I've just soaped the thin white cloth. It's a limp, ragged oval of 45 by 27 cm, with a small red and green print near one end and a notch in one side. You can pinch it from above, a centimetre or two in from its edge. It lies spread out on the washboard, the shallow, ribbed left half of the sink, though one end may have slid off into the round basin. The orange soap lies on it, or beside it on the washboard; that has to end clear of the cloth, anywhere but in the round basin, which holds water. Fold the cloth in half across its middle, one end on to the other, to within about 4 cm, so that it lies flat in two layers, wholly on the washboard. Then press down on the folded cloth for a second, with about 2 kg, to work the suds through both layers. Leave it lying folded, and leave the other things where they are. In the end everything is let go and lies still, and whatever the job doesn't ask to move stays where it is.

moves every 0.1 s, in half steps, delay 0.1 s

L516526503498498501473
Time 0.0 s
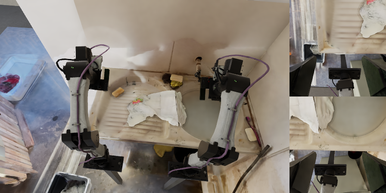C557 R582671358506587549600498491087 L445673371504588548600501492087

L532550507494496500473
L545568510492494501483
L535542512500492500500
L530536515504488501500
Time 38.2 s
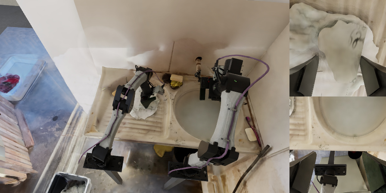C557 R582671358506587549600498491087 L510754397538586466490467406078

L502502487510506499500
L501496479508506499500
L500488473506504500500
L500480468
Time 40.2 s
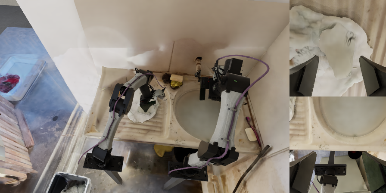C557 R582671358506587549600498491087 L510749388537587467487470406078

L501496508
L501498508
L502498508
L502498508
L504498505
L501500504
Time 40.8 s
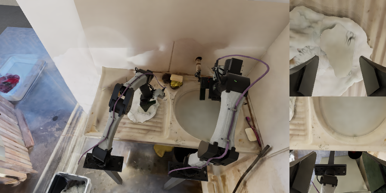C557 R582671358506587549600498491087 L510748389537587468487470405078

L501502502
hold
L516504503
L528506503
L537512505
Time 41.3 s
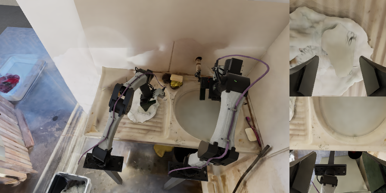C557 R582671358506587549600498491087 L511747391538587470487473405078

L539526496
L527546487491500505500
L511564482487500506500
L499564477485498507500
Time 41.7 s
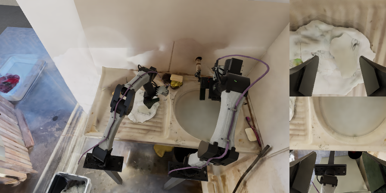C557 R582671358506587549600498491087 L516745392539588472486476404078

L494556477487498506500
L492548469489498506500
L492542463491498505500
L495528464
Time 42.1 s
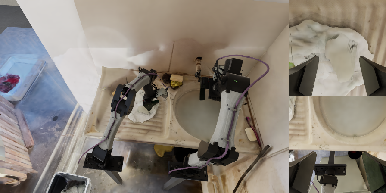C557 R582671358506587549600498491087 L514750388537587467487470406078

L501506470
L503490476
L503488476
L503490476
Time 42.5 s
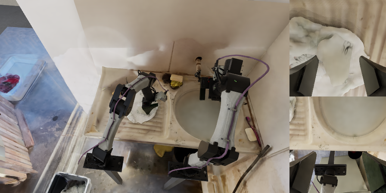C557 R582671358506587549600498491087 L513748383537587468487470405078

L501490477
L501488477
L501486477
L502494480
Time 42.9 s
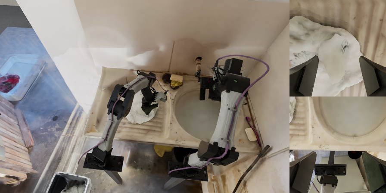C557 R582671358506587549600498491087 L512745381537587469487471405078

L501500485
L502508487
L502510487
L500510487
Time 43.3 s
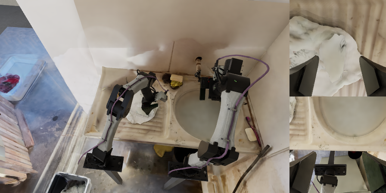C557 R582671358506587549600498491087 L512744381538587469487472405078

L502510487
L501510491
L503504497
L504502501
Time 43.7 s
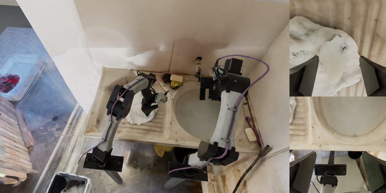C557 R582671358506587549600498491087 L512745379537587468488470405078

hold
hold
hold
hold
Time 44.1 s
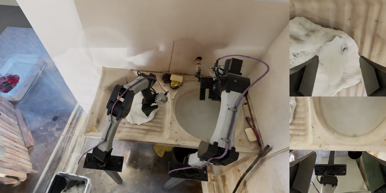C557 R582671358506587549600498491087 L513745379537587468488471405078

hold
hold
hold
hold
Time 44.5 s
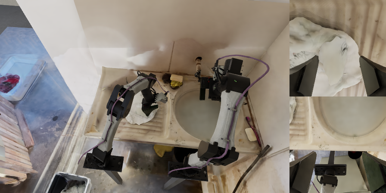C557 R582671358506587549600498491087 L513745379537587468488471405078

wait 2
L498492494
L494486489
L493478483
L491474480
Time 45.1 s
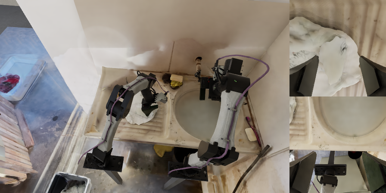C557 R582671358506587549600498491087 L512743378537587469488472405078

L491476478
L489478474
L488480470
L488482468
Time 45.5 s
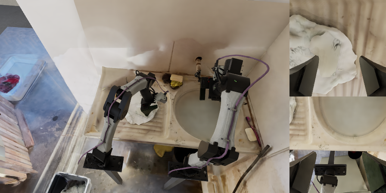C557 R582671358506587549600498491087 L511739376538588470487473405078

L488486470
L489490474
L490494476
L491496480
